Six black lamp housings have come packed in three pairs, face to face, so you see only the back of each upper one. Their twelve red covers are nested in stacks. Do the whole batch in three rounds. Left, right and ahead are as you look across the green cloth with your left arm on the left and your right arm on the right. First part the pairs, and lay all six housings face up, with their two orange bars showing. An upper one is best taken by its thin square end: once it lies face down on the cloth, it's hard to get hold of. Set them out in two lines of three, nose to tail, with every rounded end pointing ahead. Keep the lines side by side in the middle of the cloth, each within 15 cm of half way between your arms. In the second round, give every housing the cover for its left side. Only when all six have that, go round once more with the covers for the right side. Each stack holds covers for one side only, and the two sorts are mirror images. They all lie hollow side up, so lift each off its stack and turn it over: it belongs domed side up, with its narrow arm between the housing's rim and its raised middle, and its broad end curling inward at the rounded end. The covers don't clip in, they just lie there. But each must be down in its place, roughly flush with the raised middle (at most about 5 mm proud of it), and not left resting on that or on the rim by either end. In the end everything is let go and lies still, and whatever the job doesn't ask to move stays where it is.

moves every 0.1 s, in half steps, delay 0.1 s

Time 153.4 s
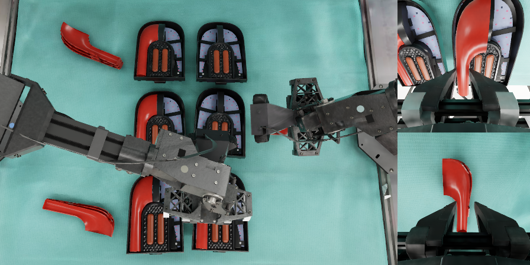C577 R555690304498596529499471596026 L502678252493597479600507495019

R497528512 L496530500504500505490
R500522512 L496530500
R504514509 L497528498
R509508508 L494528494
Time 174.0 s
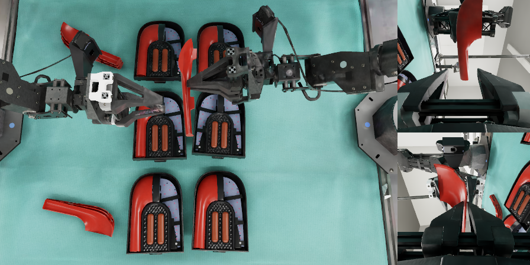C577 R496642307402518496519598498004 L487643298600499498499400501045

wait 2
L517500503498500496495
L530502504496498495495
L551494505495498490494
L563488508493498489500
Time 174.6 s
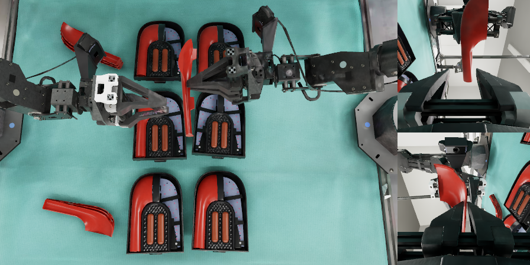C577 R496642307402519496519598498004 L491645298600498498499400502040

L551486505495498490500
L534486506497498493500
L518484504
L511484505
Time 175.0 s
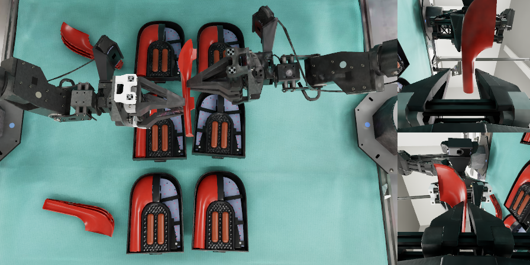C577 R496642307402519496519598498004 L497645298600496499496400503039

L510486503
L509486505
L507488504498500496462
L507488504498500496461
